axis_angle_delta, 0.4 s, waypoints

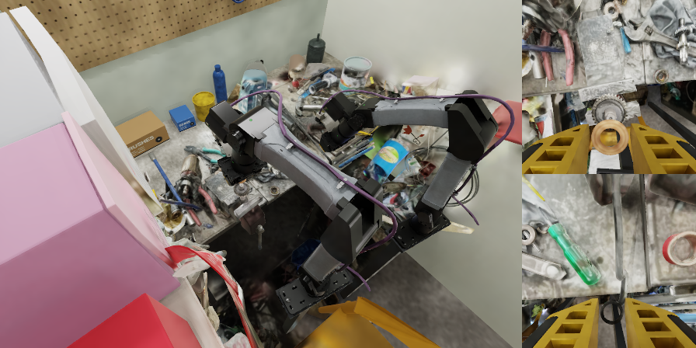R 376 -87 90, 41 3 -91, 13 -99 3, 17. L 294 286 242, 30 2 -95, 9 -100 1, 29. Camera -105 425 827, 52 -27 -81, -45 -89 0

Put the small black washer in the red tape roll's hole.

right position: 3.1 -4.4 3.0; rotation: 0.41 -0.85 -0.34 5.9; gripper: 1.5
left position: 0.1 0.0 0.3; rotation: 0.36 -0.93 0.00 1.2; gripper: 2.5
